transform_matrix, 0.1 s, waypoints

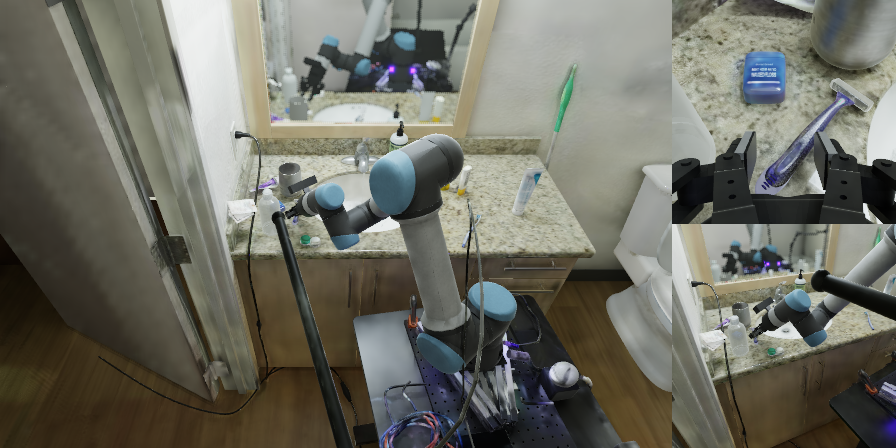R 526 446 47, 63 33 -70, 47 -88 1, 39. Camera -574 487 1015, 72 -12 -69, -16 -99 1
matrix: 0.618 0.471 0.629 0.526 0.335 -0.882 0.331 0.446 0.711 0.006 -0.703 0.047; gripper: 0.039

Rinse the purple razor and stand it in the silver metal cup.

matrix: 0.619 0.482 0.620 0.522 0.342 -0.876 0.340 0.445 0.707 0.001 -0.707 0.038
